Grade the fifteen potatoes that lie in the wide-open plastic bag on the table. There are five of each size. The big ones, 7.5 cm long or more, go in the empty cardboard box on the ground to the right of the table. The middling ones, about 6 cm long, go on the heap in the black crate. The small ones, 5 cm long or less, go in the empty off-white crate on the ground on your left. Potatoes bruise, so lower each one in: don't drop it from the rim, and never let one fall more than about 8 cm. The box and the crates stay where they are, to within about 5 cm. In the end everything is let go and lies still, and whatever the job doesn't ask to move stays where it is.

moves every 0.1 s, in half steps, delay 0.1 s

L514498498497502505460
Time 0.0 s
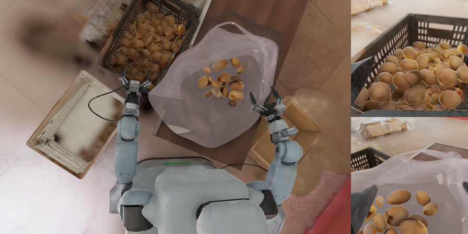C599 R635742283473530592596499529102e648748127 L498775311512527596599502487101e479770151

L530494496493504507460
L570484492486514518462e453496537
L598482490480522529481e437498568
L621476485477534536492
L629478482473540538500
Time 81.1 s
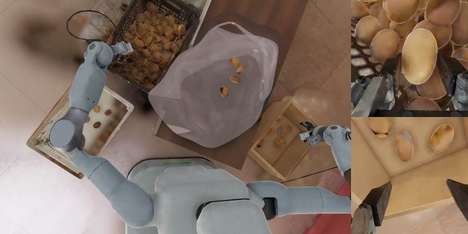C599 R741809229520598505456505590070e689665179 L484809335527591530539519410039e438716229

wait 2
R495486505502502502492 L500500500500498500518
R487470510505504503492 L500500500500498500518
R469440527509510505494 L499490496500500502516
R453420537513516508500 L495482495501502504505
R432412558518520512500 L486460490503504508500
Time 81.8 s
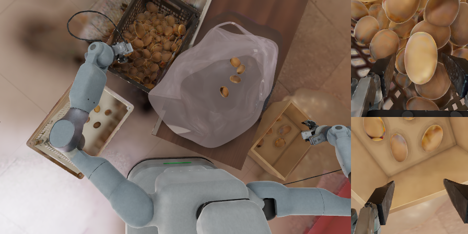C599 R735798234517598510464497593063e686657179 L484807335526592531538519410056e436715227

R417416566518526516500 L479444481506504511500
R400430579521526517500 L471422468509510519500
R397440585521526517500e480462491 L465410456510514525500
R387456587521528521500e489478492 L452412436512516531500
R387462589521528521500 L440420418513518535500
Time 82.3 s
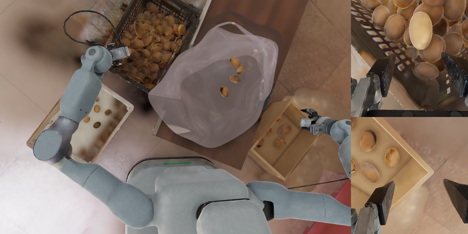C599 R712781254507597525493476597063e681646175 L473789326510592537526533409056e427705217

R383472589520528525500 L431456399509520537500
R382476594520528527500 L428482395509520537500
R382482592520530527500 L427490385507520535500
R380484592518530530500 L426478389507518535500
R378488592519526532500 L430460395505516534500
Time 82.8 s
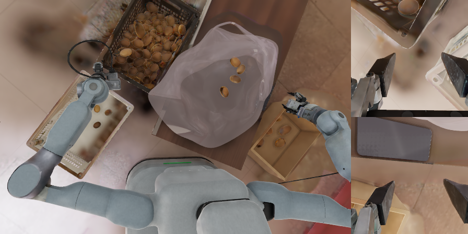C599 R683775276494591541529462588063e684654173 L450781300485588546497546411056e415695192

R380492594519526532500 L434450394505514532500
R380500590516526530500 L445446411503512524500
R378506590514524530500 L456452421501510518500
R377520588513522533500 L469462450502506512500
R382526590513522533500 L481472468501502506500
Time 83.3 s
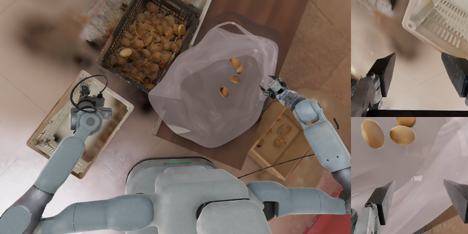C599 R653777300482581556559463572063e690684176 L436769279471582549478544413056e412688168

R396530578510518529500 L494484487
R409526572512514525500 L498492498
R445522550506510513500
R464522527501506508500
R486506516
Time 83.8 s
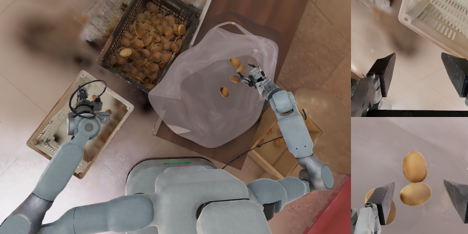C599 R634785314476574563573471562063e686722181 L435768278471582549478544413056e412687164

R497504505e501496504
Re504490501
hold
hold
hold
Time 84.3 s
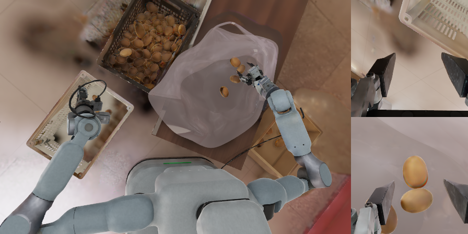C599 R633785314476574563573471562063e684724183 L435767278471582549478544413056e412687164

hold
R499512506
R497522510
R489544522
R487558534e481530535
R485558535e481524537
R491546534
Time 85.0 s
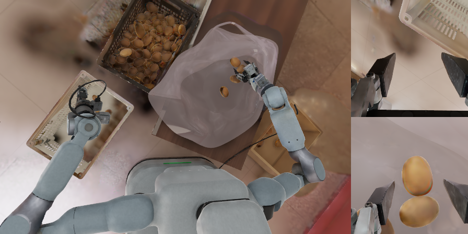C599 R631796321476574563573471562063e682729188 L435767278471582549478544413056e412687164

R492528525
R494518515
R497508507500500500468
R496504501500500500468e505486507
R496502501500498500460e509482507
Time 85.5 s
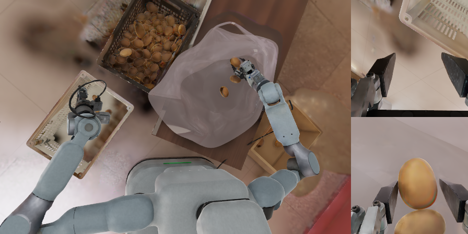C599 R630800325476574563574471561046e679731192 L435767278471582550478544413056e412687164

R500500498500498500460
R500490498500500500460
R500480498500500500460
R497452496
R497428496e522456501
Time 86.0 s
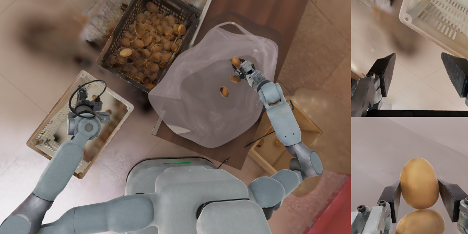C599 R630797323476574562573472562046e681727192 L435767278471582550478544413056e412687164

R491404491e526446496
R487396482
R483420482
R486444490
R495478491
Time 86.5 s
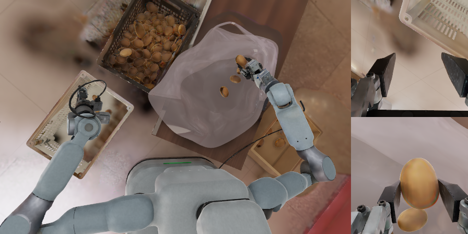C599 R628776320475574563573472562046e686718191 L435767278471582550478544413056e412687164

R497494496
hold
hold
hold
hold
R484496500
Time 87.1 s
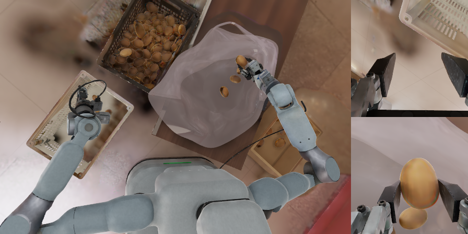C599 R628776320475574563573471562046e687713192 L435767278471582550478545413056e412687164

R470494502
R430488504500494498490
R402486504500490498490
R374484506501486496490
R362488508501486496490
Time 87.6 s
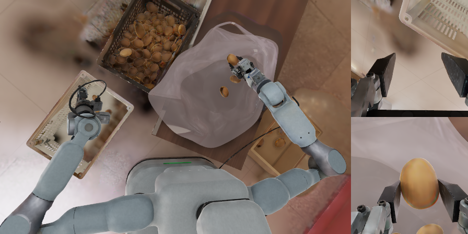C599 R609774321474574562571471565046e685706204 L435767278471582550478545413056e412687164

R355490507503484495490
R362494508504486497490
R359502504502484498490
R359504506502484498490e431482599
R362508510502486498490e423488594
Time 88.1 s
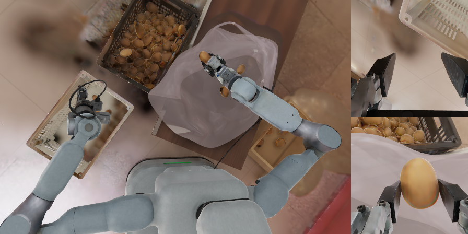C599 R572773322467573559561469573046e671701228 L435767278471582550478545413056e412687164

R366508511503484495490
R366514509504484497490
R366516509504486497490
R366528507502486498490e398506567
R366536507502486498490e391502560
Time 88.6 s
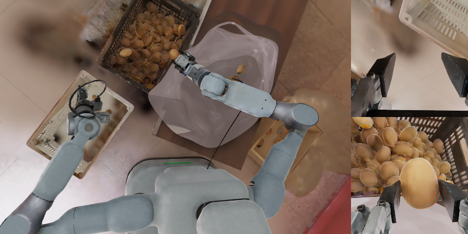C599 R535776324459572556549466580046e648703248 L435767278471582550478545413056e412687164

R376550512504488497490
R381560513504488497490
R392582507502488498490
R400592508502488498490
R426600507502492498490e406534509
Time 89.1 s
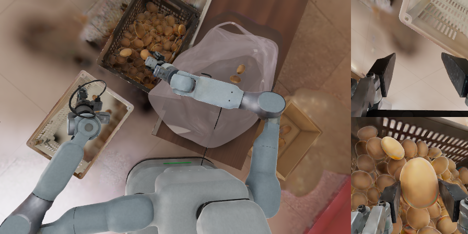C599 R504792326453571553539462584046e622709257 L435767278471582550478545413056e412687164

R444596506502494498490e419536499
R469582507
R479568505502498498490
R486548504
R492536499
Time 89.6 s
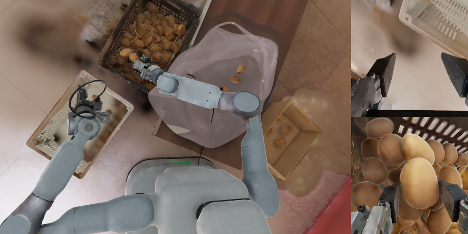C599 R494809327452570553535460585046e607716257 L435767278471582550478545413056e412687164

R496518501
R498508498
R500508498
R500508498
R500508498
R500508498
R500508498
R500508498
R500506498500498500518
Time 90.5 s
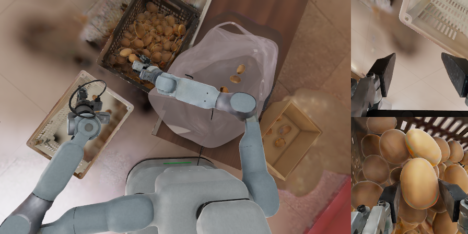C599 R493811327452570553535460585046e606718257 L435767278471582550478545413056e412687164

R500506498500498500518
R504496497500498498515
R506484499499498496505
R514460502499496492500
R521444503499494490500
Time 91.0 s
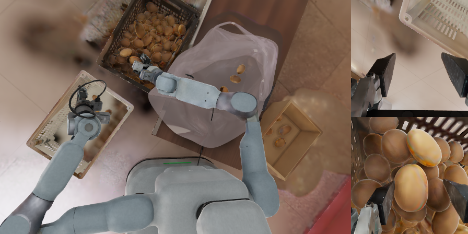C599 R495808326453572551532460586062e608713258 L435767278471582550478545413056e412687164

R533416505500490486500
R547402501499486480500
R571394502498480474494
R591398499498476470494
R613414502499476468495
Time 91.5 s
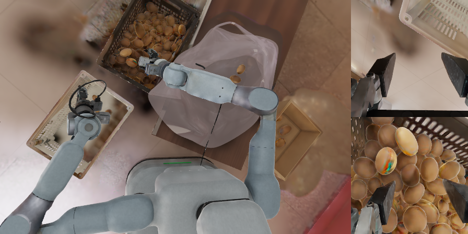C599 R510786326462582542510458590058e616690260 L435767278471582550478545413056e412687164

R621428499497474468500
R632450493495474468500
R637460497495474468500
R642474492492472469500
R642480492492472469500
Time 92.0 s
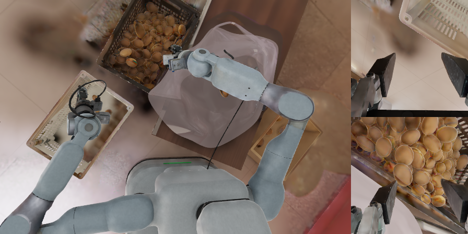C599 R543774323477593529475465590057e628665255 L435767278471582550478545413056e412687164

R645486493492472471500
R642492490488472473500
R646494489488474473500e545486477
R644496491488474475500e549498479
R637500486485474478500
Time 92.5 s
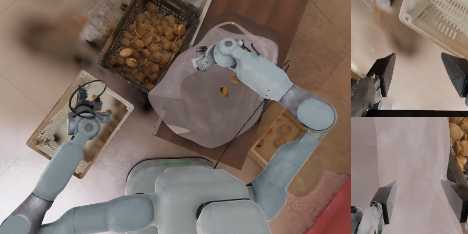C599 R579772320494599515445484582057e637655249 L435767278471582550478545413056e412687164

R638502488485474478500
R642508490485474480500
R644514488485476482500e548522485
R642522488485478482500e551534487
R631532485486480486500
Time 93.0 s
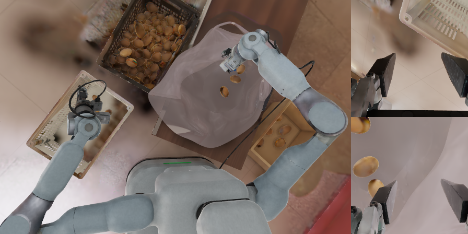C599 R615775316511599502425507565057e646657245 L435767278471582550478545413056e412687164

R613534486486484490500
R605536487488488490500
R574530492493492493500
R544522494495496497500e518524497
R520510497e514518498
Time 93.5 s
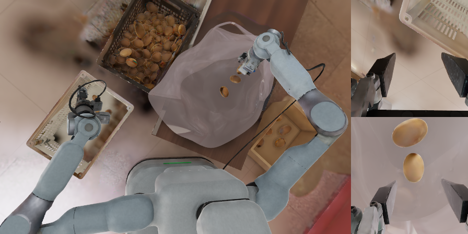C599 R637782314518598496419517555057e651663244 L435767278471582550478545413056e412687164

R504504497
hold
hold
hold
R504512499
R504526499
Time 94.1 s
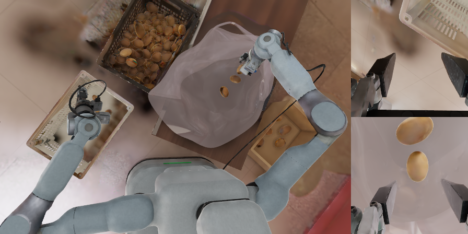C599 R638783314518598495419518555057e653666244 L435767278471582550478545413056e412687164

R506554497
R508574497
R509572493
R509560495e503544508
R508538499e507534503
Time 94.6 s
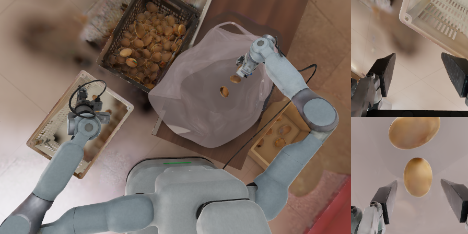C599 R640798314518598495418518555057e652672246 L435767278471582550478545413056e412687164

R504526497
R502510502500500500467
R500504502500500500467
R498500502500500500460
R498500500500500500460
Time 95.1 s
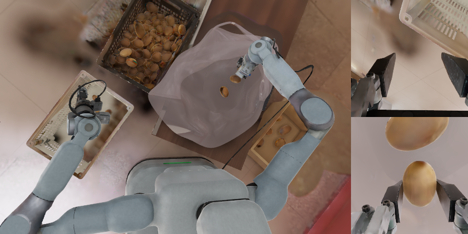C599 R640801313518598495419518555040e653676247 L435767278471582550478545413056e412687164

R496490501500500500460
R496480501500500500460
R498452502
R498432502
R497410507
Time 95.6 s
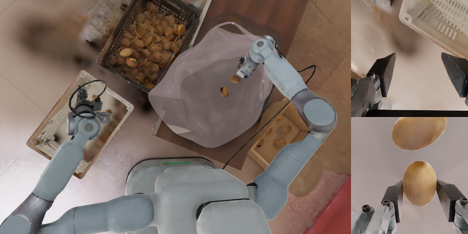C599 R640794313519598494419519555040e654672245 L435767278471582550478545413056e412687164

R495400505e524462472
R497420505e519472477
R494448503
R498476500
R500492502
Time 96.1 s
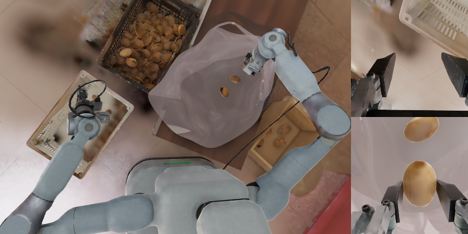C599 R640777313518598495419518555040e657666241 L435767278471582550478545413056e412687164

hold
hold
R486498502502500502490
R470496504
R433496512505498507490
R404494518507498509490
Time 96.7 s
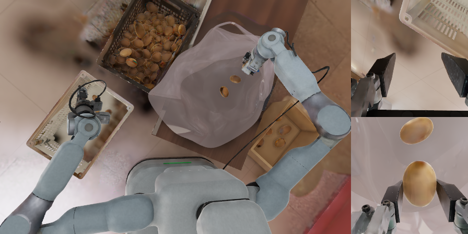C599 R634777314516599497418515556040e655665242 L435767278471582550478545413056e412687164

R378498520510498513490
R366502521512498514490
R363504520512498514490
R361504518514496516490
R361504518514496516490e477528521
